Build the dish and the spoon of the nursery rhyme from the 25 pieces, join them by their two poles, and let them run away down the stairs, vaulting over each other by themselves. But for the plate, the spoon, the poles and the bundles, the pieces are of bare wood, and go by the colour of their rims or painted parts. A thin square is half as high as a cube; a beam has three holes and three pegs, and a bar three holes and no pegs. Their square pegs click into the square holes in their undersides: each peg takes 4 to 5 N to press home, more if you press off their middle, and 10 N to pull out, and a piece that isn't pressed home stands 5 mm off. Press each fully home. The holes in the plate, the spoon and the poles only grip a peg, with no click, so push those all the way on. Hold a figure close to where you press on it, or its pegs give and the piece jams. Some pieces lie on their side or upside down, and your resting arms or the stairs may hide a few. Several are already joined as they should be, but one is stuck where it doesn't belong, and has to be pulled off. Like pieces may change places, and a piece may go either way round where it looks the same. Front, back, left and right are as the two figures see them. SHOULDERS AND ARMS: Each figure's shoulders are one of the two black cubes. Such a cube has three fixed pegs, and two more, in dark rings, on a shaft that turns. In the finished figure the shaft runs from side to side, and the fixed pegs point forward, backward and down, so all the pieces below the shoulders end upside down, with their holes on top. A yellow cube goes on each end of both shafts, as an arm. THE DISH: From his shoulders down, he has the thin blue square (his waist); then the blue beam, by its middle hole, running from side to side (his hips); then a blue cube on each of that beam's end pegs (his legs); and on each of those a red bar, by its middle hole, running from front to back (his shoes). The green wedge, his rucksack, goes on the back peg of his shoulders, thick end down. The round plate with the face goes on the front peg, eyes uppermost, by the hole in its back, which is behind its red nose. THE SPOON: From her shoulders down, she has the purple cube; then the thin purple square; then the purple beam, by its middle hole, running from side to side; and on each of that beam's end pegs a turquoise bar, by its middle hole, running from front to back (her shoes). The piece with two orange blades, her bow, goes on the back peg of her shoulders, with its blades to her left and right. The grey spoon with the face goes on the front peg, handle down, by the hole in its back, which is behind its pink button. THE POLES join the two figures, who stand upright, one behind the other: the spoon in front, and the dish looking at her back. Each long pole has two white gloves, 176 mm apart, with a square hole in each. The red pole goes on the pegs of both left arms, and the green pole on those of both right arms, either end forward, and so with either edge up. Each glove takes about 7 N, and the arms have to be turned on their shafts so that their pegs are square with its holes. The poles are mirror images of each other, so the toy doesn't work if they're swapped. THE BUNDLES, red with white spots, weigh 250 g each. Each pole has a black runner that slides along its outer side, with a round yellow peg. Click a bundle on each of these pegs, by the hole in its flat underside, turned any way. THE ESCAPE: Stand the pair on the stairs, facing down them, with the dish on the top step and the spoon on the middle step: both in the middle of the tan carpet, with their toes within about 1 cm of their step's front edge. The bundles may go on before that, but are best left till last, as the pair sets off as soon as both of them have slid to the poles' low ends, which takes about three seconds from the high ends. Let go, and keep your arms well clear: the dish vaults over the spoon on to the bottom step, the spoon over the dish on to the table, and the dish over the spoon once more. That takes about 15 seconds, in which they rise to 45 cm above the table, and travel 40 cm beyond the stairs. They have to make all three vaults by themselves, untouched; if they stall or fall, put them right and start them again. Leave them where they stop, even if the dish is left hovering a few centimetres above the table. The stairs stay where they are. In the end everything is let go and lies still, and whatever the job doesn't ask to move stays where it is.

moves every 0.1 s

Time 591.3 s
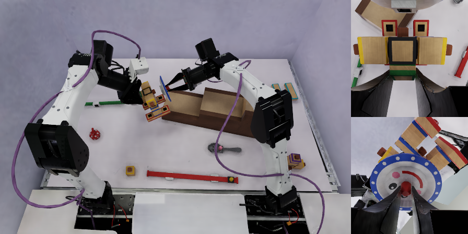C559 R487653372410542486538557427015 L466657365573567515531487406031

R491490498501497503490
R493492499501498503490
R494497500499498502490
R493501499
R493501499
